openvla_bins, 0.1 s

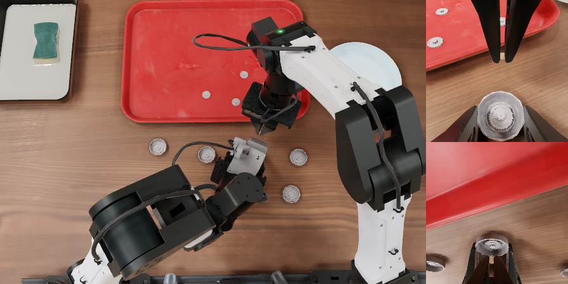R 98 -25 913, -16 56 82, 90 41 -11, 5. L 79 21 937, 37 -63 69, 91 40 -12, 35. Camera 913, 0 -30 -95

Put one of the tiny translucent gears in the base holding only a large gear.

127 129 129 128 128 128 0 128 128 128 128 128 128 80
